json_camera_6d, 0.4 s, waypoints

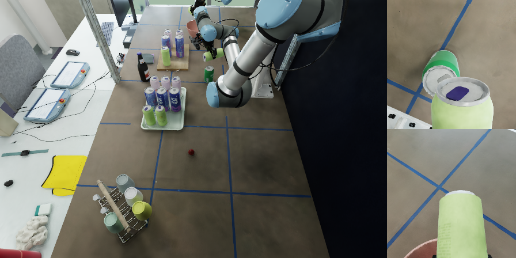R 18 -993 1694, -25 18 95, 84 -45 31, 58. L 124 -497 1334, 27 42 87, -46 -73 50, 58. Camera 1009, -1 -57 -82
{"right": {"position": [0.018, -0.993, 1.694], "rotation": [-0.488, -0.872, 0.038, 0.836, -0.454, 0.308], "gripper": 0.058}, "left": {"position": [0.124, -0.497, 1.334], "rotation": [-0.844, 0.535, 0.010, -0.460, -0.735, 0.499], "gripper": 0.058}}

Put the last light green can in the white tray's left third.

{"right": {"position": [0.015, -0.902, 1.582], "rotation": [-0.008, -0.976, 0.219, 1.000, -0.009, -0.001], "gripper": 0.018}, "left": {"position": [0.075, -0.388, 1.236], "rotation": [-0.932, 0.363, -0.023, -0.318, -0.782, 0.537], "gripper": 0.017}}
